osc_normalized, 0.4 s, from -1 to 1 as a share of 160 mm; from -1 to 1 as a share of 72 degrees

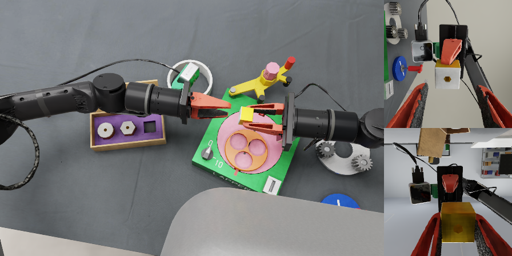R 389 -16 212, 2 99 -16, -100 2 0, 29. L 391 43 213, -2 -100 0, 0 0 100, 45. Camera 160 73 787, 31 4 -95, 13 -99 0

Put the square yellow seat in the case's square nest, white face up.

[0.000, 0.000, 0.000, 0.000, 0.000, 0.000, 0.70, -0.006, -0.085, -0.032, 0.000, 0.000, 0.000, 0.10]
